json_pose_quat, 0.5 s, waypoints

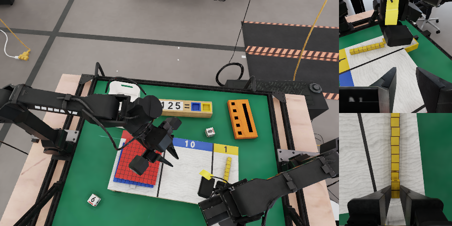R -119 -169 120, 16 -5 -99, -21 -98 1, 13. L -58 15 243, -43 -70 -56, -86 51 1, 23. Camera -198 21 824, 45 3 -89, 9 -100 2
{"right": {"position": [-0.119, -0.169, 0.120], "rotation": [0.014, 0.991, -0.105, 0.083], "gripper": 0.013}, "left": {"position": [-0.058, 0.015, 0.243], "rotation": [0.409, 0.439, -0.767, 0.225], "gripper": 0.023}}

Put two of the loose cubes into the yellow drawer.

{"right": {"position": [-0.207, -0.151, 0.111], "rotation": [0.004, 0.997, -0.022, 0.080], "gripper": 0.000}, "left": {"position": [-0.058, 0.016, 0.244], "rotation": [0.410, 0.439, -0.767, 0.225], "gripper": 0.024}}
